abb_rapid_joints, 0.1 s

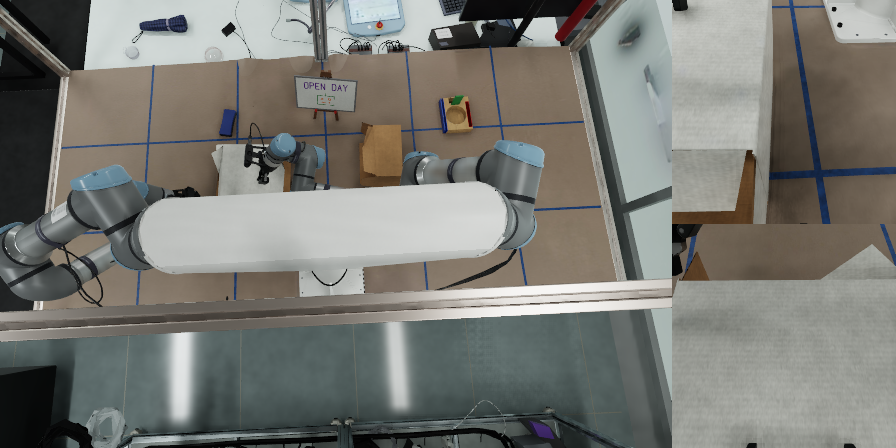R joints 21 -22 65 -63 107 -4, 380 262 155, 4 44 -90, 100 -8 0, 61. L joints -37 -70 -98 -181 -127 10, 245 480 113, -4 -57 -82, -100 7 0, 0. Camera -189 -24 1645, 22 0 -98, -6 -100 -1
T_ROB_R: MoveAbsJ [20.8,-22.2,65.2,-63.1,106.9,-4.0], vmax, fine, tool0;
T_ROB_R: g_MoveTo 60.7;
T_ROB_L: MoveAbsJ [-36.6,-69.9,-97.6,-181.2,-127.1,10.2], vmax, fine, tool0;
T_ROB_L: g_MoveTo 0.1;

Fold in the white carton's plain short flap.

T_ROB_R: MoveAbsJ [20.8,-22.2,65.1,-63.3,106.9,-4.0], vmax, fine, tool0;
T_ROB_R: g_MoveTo 59.9;
T_ROB_L: MoveAbsJ [-41.4,-74.9,-95.4,-177.7,-131.8,11.4], vmax, fine, tool0;
T_ROB_L: g_MoveTo 0.0;
